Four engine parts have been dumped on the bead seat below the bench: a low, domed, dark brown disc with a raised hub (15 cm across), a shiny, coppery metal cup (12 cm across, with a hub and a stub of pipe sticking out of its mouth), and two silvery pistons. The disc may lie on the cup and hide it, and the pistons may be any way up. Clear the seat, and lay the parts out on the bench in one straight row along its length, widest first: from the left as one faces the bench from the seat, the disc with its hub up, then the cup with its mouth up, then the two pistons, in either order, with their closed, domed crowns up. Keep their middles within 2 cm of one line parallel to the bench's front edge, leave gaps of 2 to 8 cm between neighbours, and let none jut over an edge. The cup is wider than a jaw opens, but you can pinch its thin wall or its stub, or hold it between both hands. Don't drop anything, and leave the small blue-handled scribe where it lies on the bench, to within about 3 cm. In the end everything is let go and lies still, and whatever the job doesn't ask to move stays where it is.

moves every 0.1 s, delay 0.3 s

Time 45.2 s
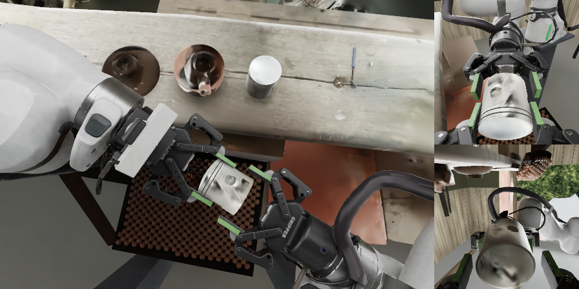C579 R503589249415500553447500415091e560470197 L502589250579535450446501416068e356526222

hold
R509500494 L492496506
R518500489 L485493511
R534491481 L482490520503503503490
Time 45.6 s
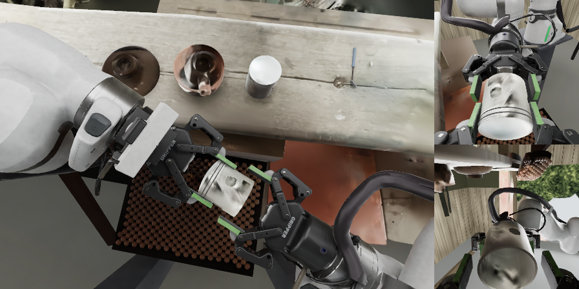C579 R503589249415500553447500415091e560470197 L502589249579535449446500416068e355525222

R549482477 L482489527506506506490
R553470478 L494492535513512514490
R550460481502502500500 L506497541519518521490
R538461485503502500500 L521503548526523527490
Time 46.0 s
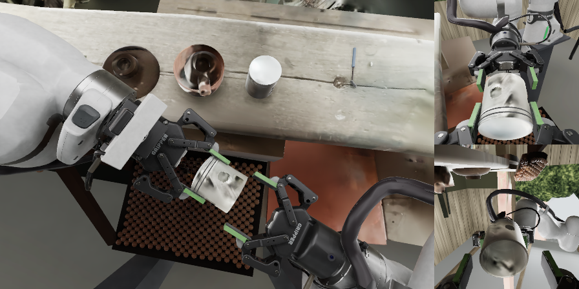C579 R509589244415501552448498415091e563468195 L498586253578536448444500417068e357524222

R528467488 L531505554530527530490
R517480492 L539513559535528531490
R510489496 L541520563537528529490e627460518
R506496498 L543531565539528526490
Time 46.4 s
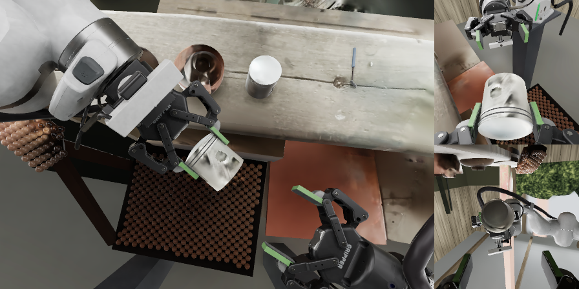C579 R520580240415499553447499415091e572463189 L499586261562555444431503428068e367517227

R505501500 L543537567540529523490
R505502501498500498500 L547534567541530519490
R505503501498500498500 L552528566541530515490
R505501502 L558515564540530512490
